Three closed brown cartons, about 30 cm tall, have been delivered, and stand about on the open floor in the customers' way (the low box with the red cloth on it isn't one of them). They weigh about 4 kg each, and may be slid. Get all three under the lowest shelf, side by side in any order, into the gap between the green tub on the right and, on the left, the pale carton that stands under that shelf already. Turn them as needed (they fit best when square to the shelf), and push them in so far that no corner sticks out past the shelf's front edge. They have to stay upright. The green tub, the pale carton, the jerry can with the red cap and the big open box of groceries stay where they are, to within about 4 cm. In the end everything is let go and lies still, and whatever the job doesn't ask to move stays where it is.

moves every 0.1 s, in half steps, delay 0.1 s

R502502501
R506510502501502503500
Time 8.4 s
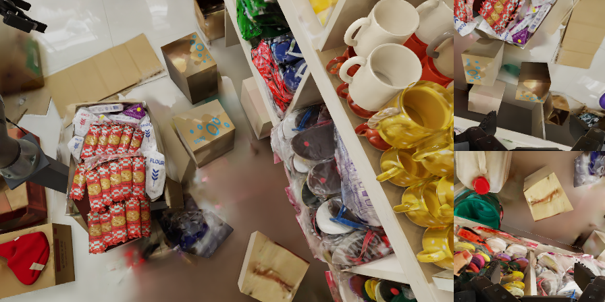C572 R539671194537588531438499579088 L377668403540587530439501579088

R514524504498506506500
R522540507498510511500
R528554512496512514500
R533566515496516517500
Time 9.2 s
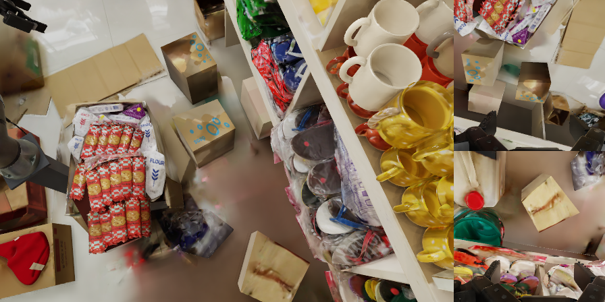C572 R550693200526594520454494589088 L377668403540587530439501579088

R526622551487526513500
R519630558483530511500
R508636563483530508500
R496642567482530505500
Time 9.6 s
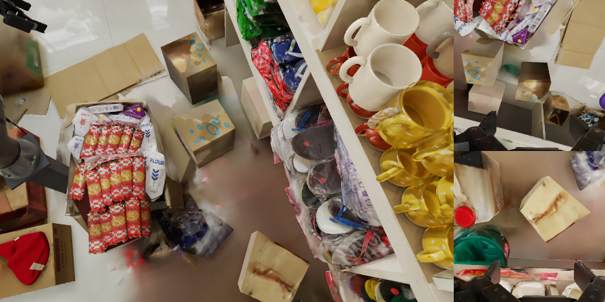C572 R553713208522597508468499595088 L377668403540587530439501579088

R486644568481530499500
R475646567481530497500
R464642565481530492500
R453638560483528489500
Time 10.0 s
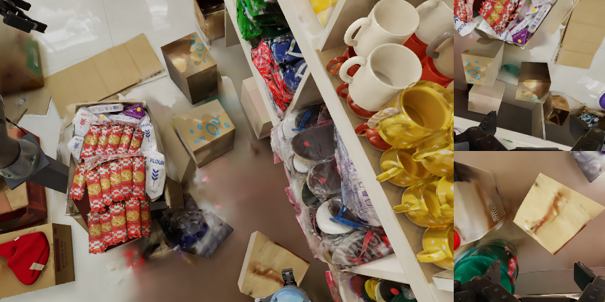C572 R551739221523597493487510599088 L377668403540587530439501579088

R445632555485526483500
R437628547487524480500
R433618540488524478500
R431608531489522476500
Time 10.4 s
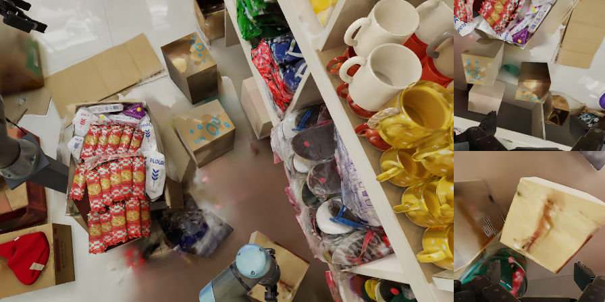C572 R540763231531593480505520598088 L377668403540587530439501579088

R431598524493518474500
R431588517496514473500
R435578512498514474500
R441566506499512476500
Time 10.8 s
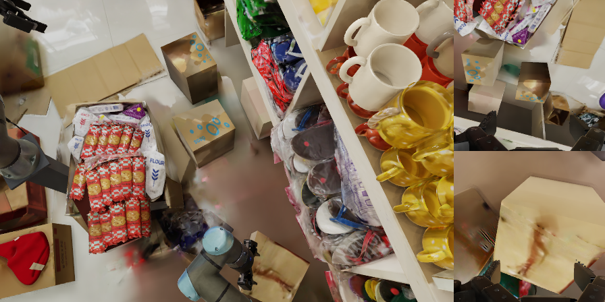C572 R528780235543586472520521596088 L377668403540587530439501579088

R447554501502510479500
R453544498502506482500
R463534497503506485500
R473526497502504487500
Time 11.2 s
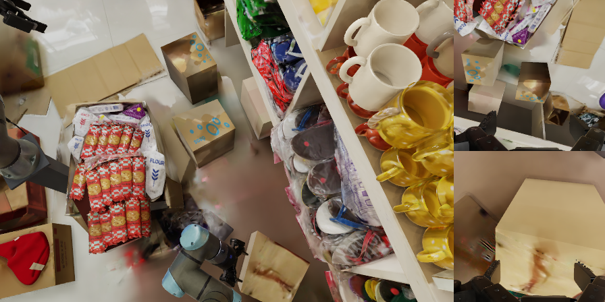C572 R519790235552580470528518594088 L377668403540587530439501579088

R485514497500502493500
R494506498
hold
hold
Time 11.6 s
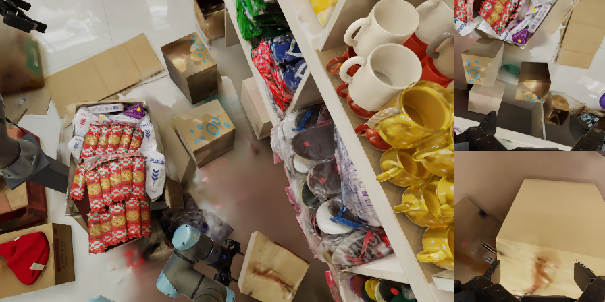C572 R516792235555578469530516594088 L377668403540587530439501579088

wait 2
R502508504
R507532512
R512566522
R516602530
R515632532
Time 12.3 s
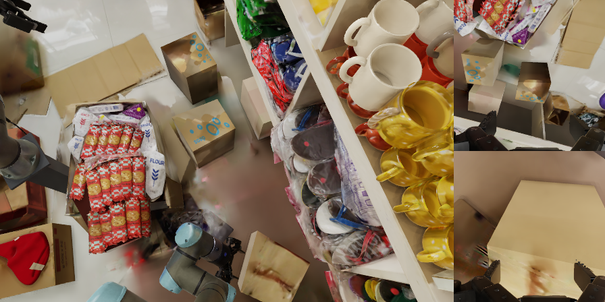C572 R517800238555578469530516594088 L377668403540587530439501579088

R514656526
R507674514
R500684500
R491682484
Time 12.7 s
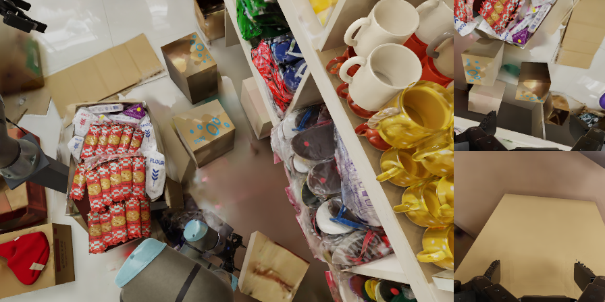C572 R519828242555578469530516594088 L377668403540587530439501579088

R486670474
R483646467
R483612467
R489570476
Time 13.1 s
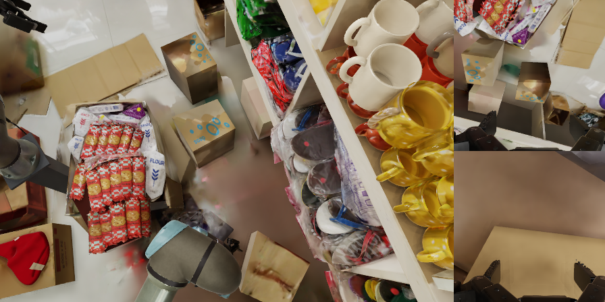C572 R517858237555578469530516594088 L377668403540587530439501579088

R495530489
R499506497
hold
hold
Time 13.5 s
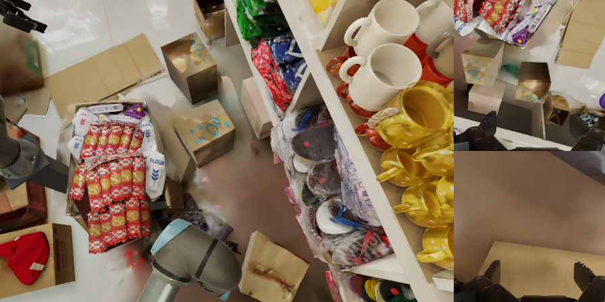C572 R516864235555578469530516594088 L377668403540587530439501579088

hold
R512500496
R523500494
R527502492
R522504493
R517504492500498500500
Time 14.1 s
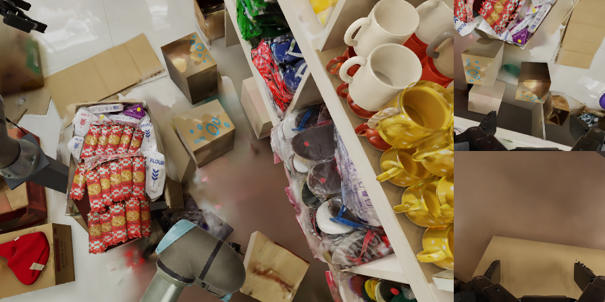C572 R519864234555578469530516594088 L377668403540587530439501579088

R517504492
R514504490500496500500
R512504486500494500500
R516502479500490500500
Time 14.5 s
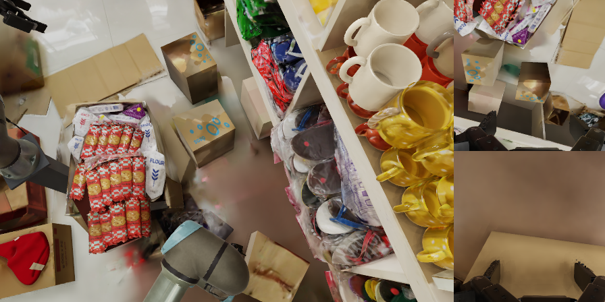C572 R522865233555578471528516595088 L377668403540587530439501579088

R519502474500486500500
R522500471500486500500
R530500469501482498500
R529504464500482500500
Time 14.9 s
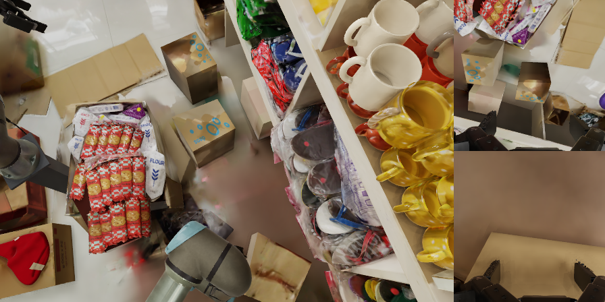C572 R524865230557578473523516596088 L377668403540587530439501579088

R531500475501482498500
R533504464498482499500
R524502475500486500500
R524500475500486500500
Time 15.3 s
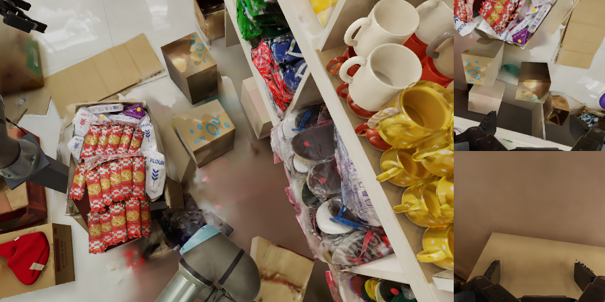C572 R529865226560578480513515598088 L377668403540587530439501579088

R517500482499490502500
R517500485497490501500
R520500484498488499500
R527500477500486500500
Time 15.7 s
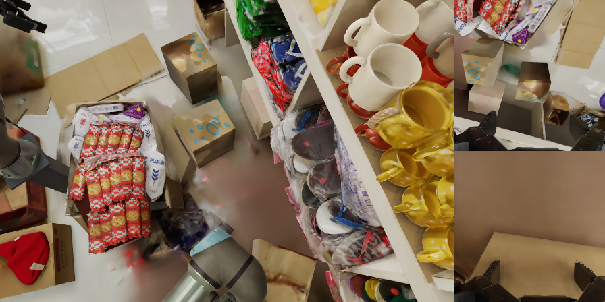C572 R532866222560578484506516598088 L377668403540587530439501579088

R529498478500484500500
R534502474498484499500
R518500488498490499500
R523500487497490498500
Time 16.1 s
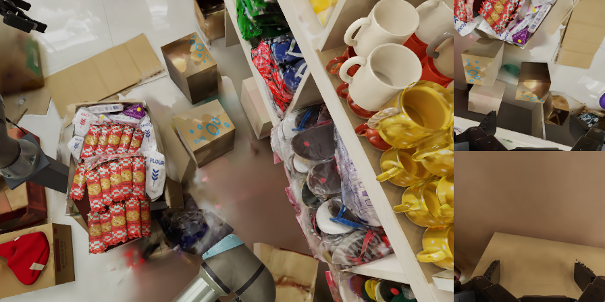C572 R536866219562578488498517599088 L377668403540587530439501579088

R529500481496484499500
R528500483496484499500
R520500487497490501500
R519498489496492499500
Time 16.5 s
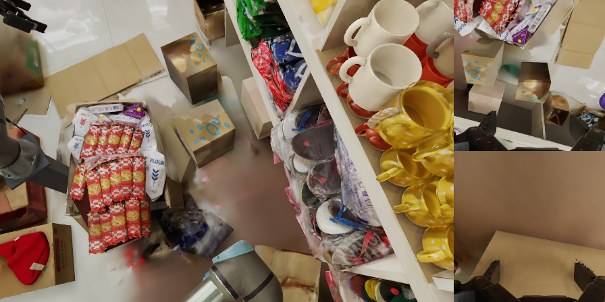C572 R540866216563577492489519598088 L377668403540587530439501579088

R524500489494490498500
R533498486491484496500
R533498486491484496500
R521498490494490498500
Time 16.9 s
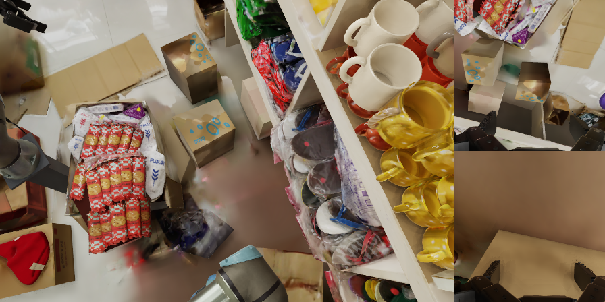C572 R545866213564576493481525595088 L377668403540587530439501579088

R523498491494490498500
R526498493492488497500
R535498490488486497500
R535498490489486495500
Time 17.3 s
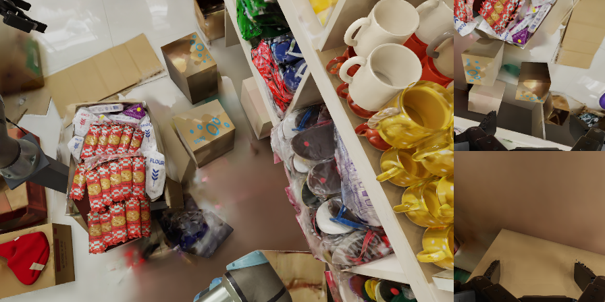C572 R548866212565576494475529592088 L377668403540587530439501579088

R524498492492490497500
R524498499492492494500
R527500503491494496500
R537498505487494494500
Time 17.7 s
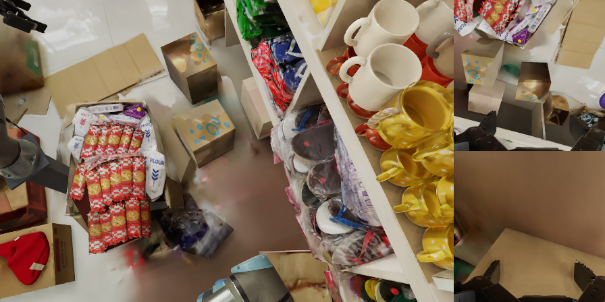C572 R553866210567574493470535589088 L377668403540587530439501579088

R536498504488494497500
R537496510491496496500
R537494513493498496500
R538494515496500495500
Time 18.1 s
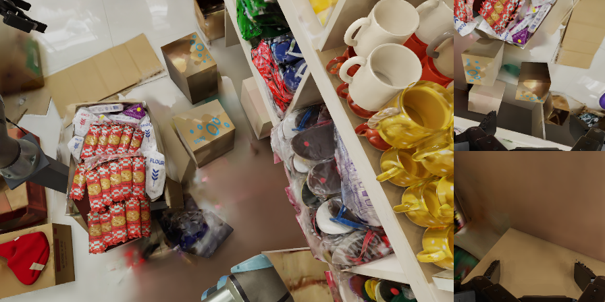C572 R558866211568572489468543585088 L377668403540587530439501579088

R539494517496500495500
R527494513
R527494513
R529494514
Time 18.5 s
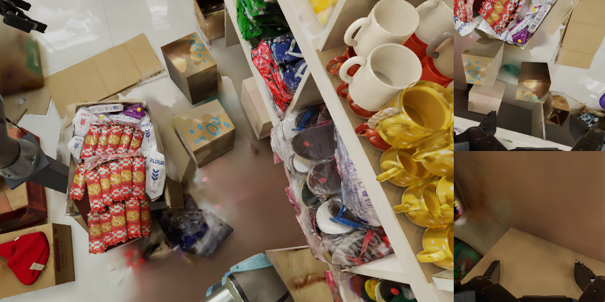C572 R563866212570571487469545584088 L377668403540587530439501579088

R539494517
R539494517
R527494513
R527494513
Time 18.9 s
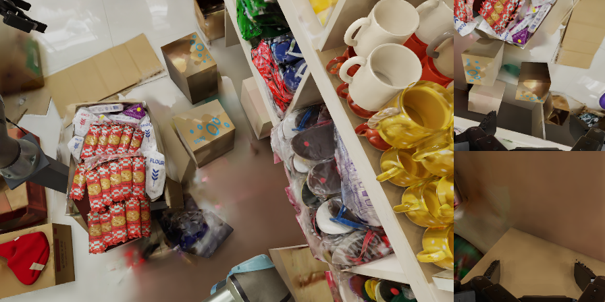C572 R568866214570571487469545584088 L377668403540587530439501579088

R531494515
R538494518
R538494518
R527494513
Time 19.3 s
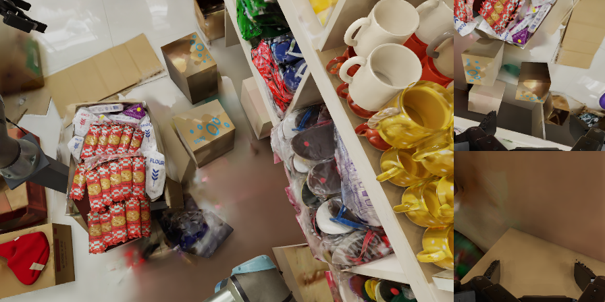C572 R572866216570571487469545584088 L377668403540587530439501579088

R528494516501504498500
R528494519
R535494523501506498500
R535492523501506498500
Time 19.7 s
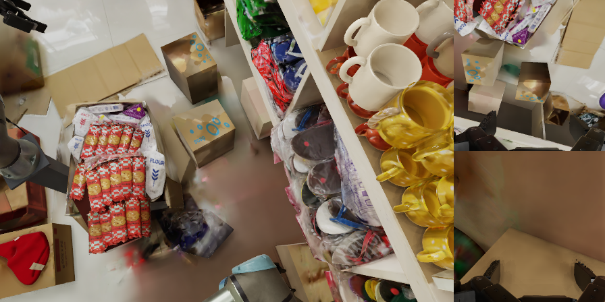C572 R576867218569571486471546584088 L377668403540587530439501579088

R525492517
R528492516
R530494513
R539494517
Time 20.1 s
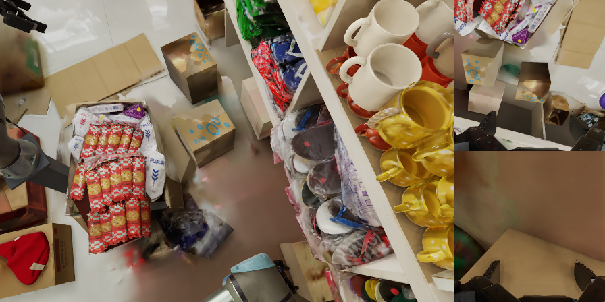C572 R579866220569571484473546585088 L377668403540587530439501579088

R559494523
R552494520
R500500500500500500500
R500500500
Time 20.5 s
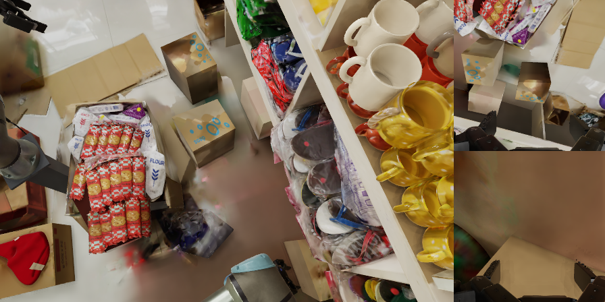C572 R582867221569571484473546585088 L377668403540587530439501579088

R469502489
R494500498
hold
hold
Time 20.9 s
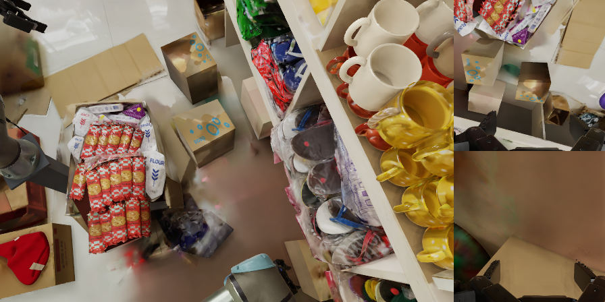C572 R580867221569571484473546584088 L377668403540587530439501579088

hold
R504500505
R511500512
R516502515
R516500515500498500500
R517498514
R517498511500500500500
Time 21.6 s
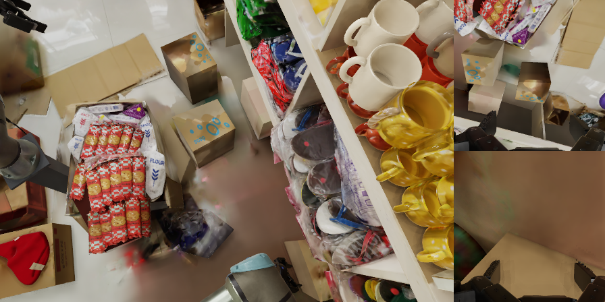C572 R582867223569571484472546584088 L377668403540587530439501579088

R519496510
R519496510501504498500
R526494515
R534492518
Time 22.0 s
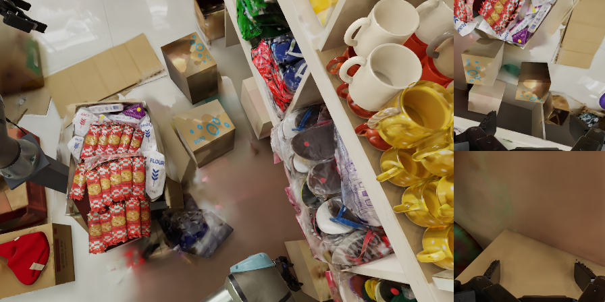C572 R585868224568571483473546585088 L377668403540587530439501579088

R527492513
R530490513
R532488514
R530488513
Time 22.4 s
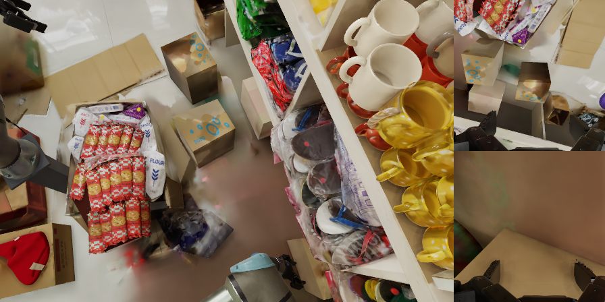C572 R588868226568571483473546585088 L377668403540587530439501579088

R530488513
R533490512
R531490511
R531488511
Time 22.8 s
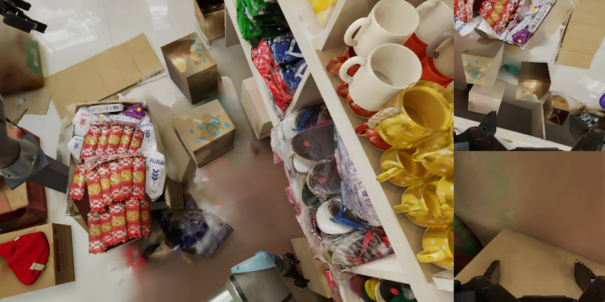C572 R590868226568571483473546585088 L377668403540587530439501579088

R553488518
R539488514
R556488520
R500500500500500500500
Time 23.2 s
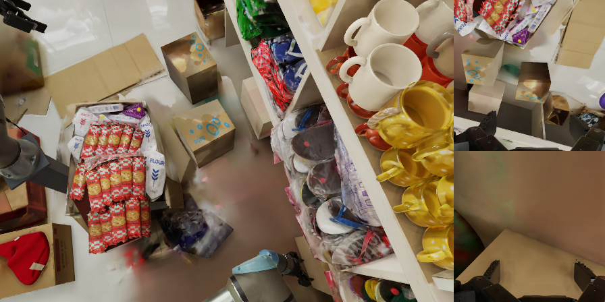C572 R595867228568571483473546585088 L377668403540587530439501579088

R500500500
R472502488
R481502492
hold
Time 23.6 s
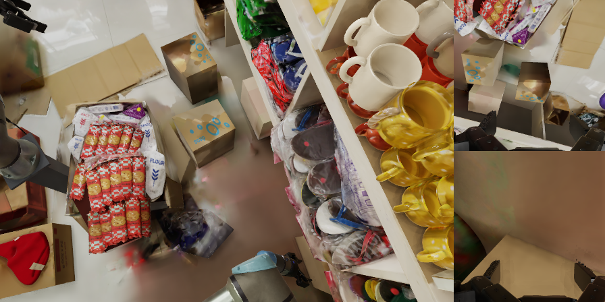C572 R594867227568571483473546585088 L377668403540587530439501579088

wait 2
R489486498
R478474493
R471430493
R476398493
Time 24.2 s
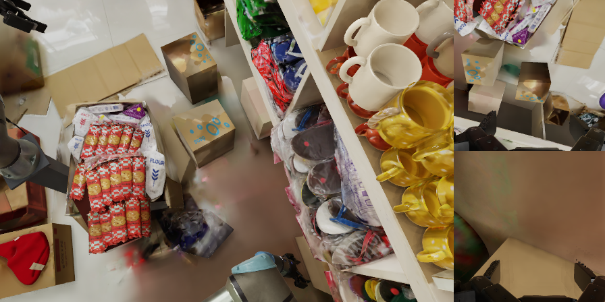C572 R591865226568571483473546584088 L377668403540587530439501579088

R474374495
R476376493
R476376493
R477376495
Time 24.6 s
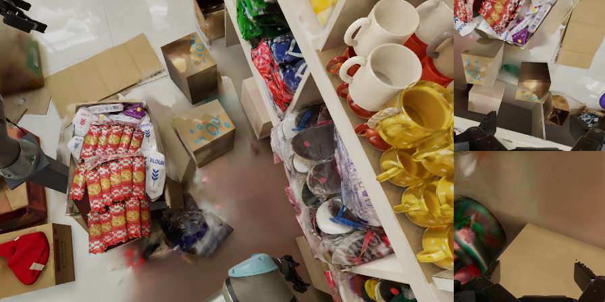C572 R585841224568571483473546584088 L377668403540587530439501579088

R476378493
R474378495
R474378492
R473376494
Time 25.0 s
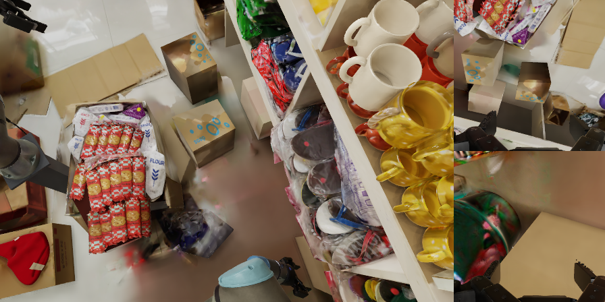C572 R581822223568571483473546584088 L377668403540587530439501579088

R474378492
R473378494
R474378492
R474376492
